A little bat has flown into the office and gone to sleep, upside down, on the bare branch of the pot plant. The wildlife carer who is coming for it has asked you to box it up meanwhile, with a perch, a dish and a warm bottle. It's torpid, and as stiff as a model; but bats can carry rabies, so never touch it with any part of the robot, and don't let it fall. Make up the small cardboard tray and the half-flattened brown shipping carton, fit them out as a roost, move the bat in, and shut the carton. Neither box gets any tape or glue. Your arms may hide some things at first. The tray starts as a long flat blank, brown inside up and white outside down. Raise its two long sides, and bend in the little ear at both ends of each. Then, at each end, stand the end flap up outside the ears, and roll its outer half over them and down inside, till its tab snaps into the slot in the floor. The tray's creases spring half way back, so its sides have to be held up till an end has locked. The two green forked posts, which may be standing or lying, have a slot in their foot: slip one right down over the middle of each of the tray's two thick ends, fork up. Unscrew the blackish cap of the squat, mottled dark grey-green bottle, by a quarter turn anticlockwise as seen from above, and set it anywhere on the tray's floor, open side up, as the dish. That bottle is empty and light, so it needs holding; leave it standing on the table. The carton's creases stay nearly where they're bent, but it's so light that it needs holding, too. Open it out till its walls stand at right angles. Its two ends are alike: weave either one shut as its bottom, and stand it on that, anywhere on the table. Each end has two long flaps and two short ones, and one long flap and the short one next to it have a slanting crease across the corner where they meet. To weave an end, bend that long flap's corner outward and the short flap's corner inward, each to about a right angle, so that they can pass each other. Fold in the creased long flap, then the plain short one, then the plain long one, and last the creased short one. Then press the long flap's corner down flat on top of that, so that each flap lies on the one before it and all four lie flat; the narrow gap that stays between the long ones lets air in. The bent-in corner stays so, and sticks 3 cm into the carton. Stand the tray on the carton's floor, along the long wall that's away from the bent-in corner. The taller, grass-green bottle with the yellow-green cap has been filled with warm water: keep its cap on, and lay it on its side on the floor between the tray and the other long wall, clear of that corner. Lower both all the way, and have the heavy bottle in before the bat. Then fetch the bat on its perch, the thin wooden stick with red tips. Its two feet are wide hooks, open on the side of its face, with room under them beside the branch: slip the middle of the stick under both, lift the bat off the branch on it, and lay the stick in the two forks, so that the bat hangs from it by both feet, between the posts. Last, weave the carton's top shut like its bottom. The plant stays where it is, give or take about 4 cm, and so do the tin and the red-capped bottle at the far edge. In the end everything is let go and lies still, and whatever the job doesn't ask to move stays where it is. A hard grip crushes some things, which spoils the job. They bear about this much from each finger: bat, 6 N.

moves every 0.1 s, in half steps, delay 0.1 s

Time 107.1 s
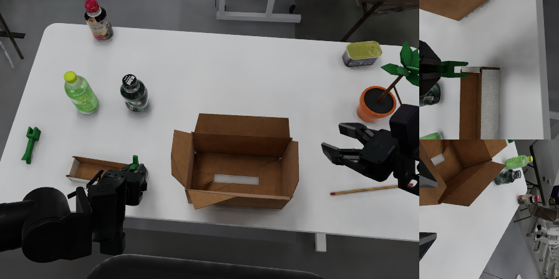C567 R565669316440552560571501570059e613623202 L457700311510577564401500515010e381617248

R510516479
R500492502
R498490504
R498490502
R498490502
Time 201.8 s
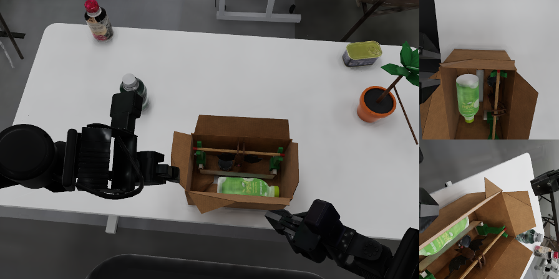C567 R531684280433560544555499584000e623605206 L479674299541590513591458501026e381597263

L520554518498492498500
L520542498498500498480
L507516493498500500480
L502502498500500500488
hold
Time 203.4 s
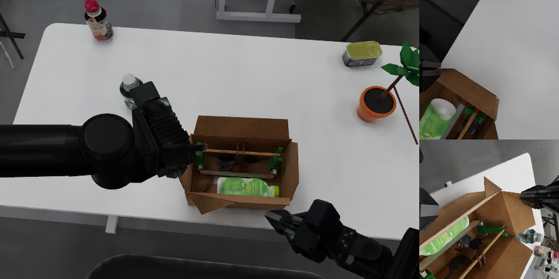C567 R531684280433560544555499584000e623605206 L483681303498600500589502545005e403606279

L531484487500502500515e529470527
L527492514502504500509
L520504522502500500511
L518508520502500500508
L512510517500500500506e519488512
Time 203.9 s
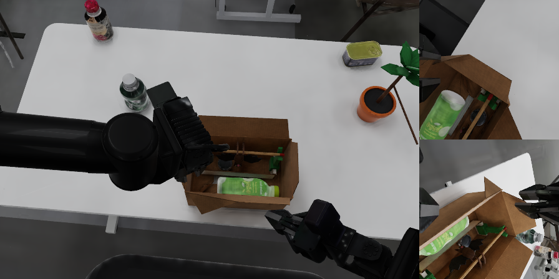C567 R531684280433560544555499584000e623605206 L490679302498600499589503545025e410604284

L507510515e515486511
L501506516
L501504512
L490460505504502500500
L482416500504506500500
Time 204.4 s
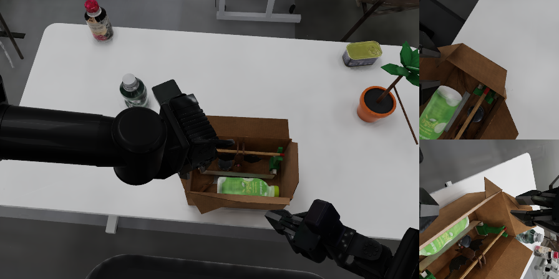C567 R531684280433560544555499584000e623605206 L491680303497600498590503544029e411601285

L470424521521538488500
L462456542536568479500
L442486545536574481500
L442494549536574481500e419452451
L440504552539572482492
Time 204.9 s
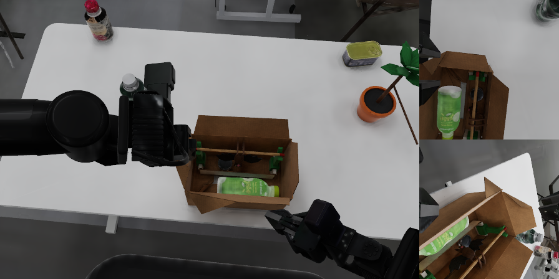C567 R531684280433560544555499584000e623605206 L484669309518597519598483494029e395592278

L441510554539572482492
L452532541537572483487
L461548530537572483491
L471558515533568483490
L478544504519542490493
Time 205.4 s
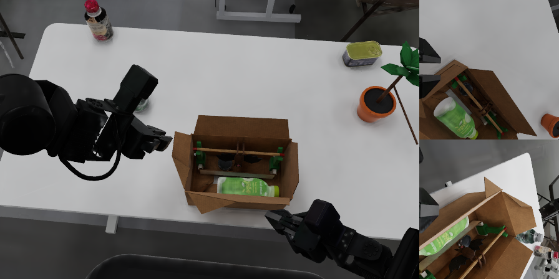C567 R531684280433560544555499584000e623605206 L476675320553581527565483426014e383589268

L478550500519546490500
L487552509530568481491
L472572507533572483493
L480552500517540492500
L486528499502508502500
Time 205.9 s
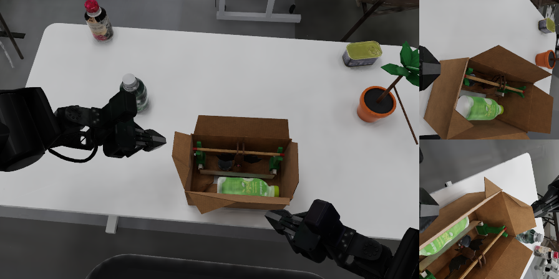C567 R531684280433560544555499584000e623605207 L472687321574567511516499401000e383595267

hold
L500498504
L500498504
L498498504
L498498504
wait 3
R471500509
R441498515
R449482537500504502500
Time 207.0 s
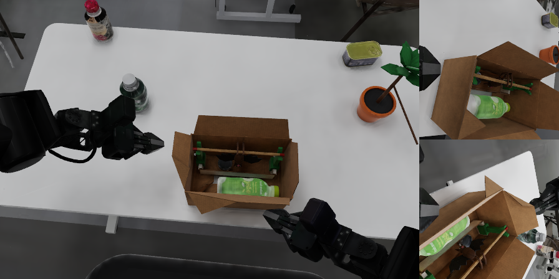C567 R529685281434561545555499583000e622606208 L471689321574567510514500401000e384597267

R481472556498510500500
R498476560491532491500
R493484553485550485500
R480488550483552486500
R479490560483554486500
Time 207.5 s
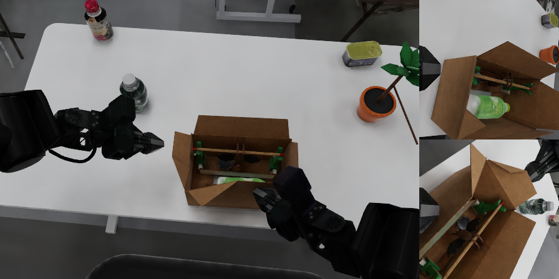C567 R525683292454571554577501564000e617614217 L471689321574567510514500401000e384597267

R484500562487544489500
R487510559489534491500e436558546
R498526540493520495500e458540522
R496532524498506502500
R516476505502476504500
